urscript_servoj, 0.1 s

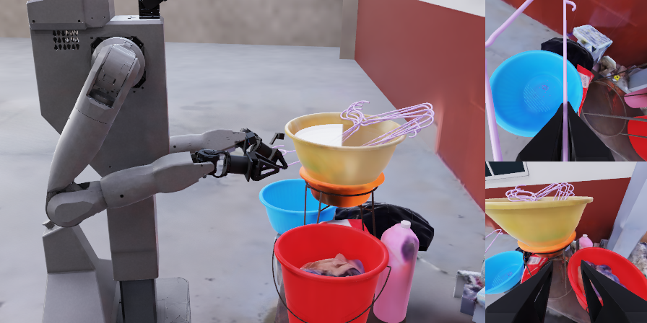R joints 29 -4 1 134 -5 -23 -1, 459 -204 490, 99 7 -15, 7 -100 -4, 45. L joints -6 7 -2 -106 37 40 -28, 588 248 319, 79 6 -61, 26 -93 25, 6. Torso joints -380. Camera 164 -1766 1090, 12 93 -34, 99 -13 0
servoj([0.5022, -0.0719, 0.0197, 2.3335, -0.0932, -0.4101, -0.0099]) # right
rq_move(129) # right
servoj([-0.1081, 0.1162, -0.0362, -1.8421, 0.6467, 0.6984, -0.4861]) # left
rq_move(238) # left
set_torso([-0.380])

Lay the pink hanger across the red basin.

servoj([0.4650, -0.0773, 0.0456, 2.3756, -0.1054, -0.3983, -0.0203]) # right
rq_move(124) # right
servoj([-0.1411, 0.1236, -0.0596, -1.9647, 0.6287, 0.6875, -0.4824]) # left
rq_move(255) # left
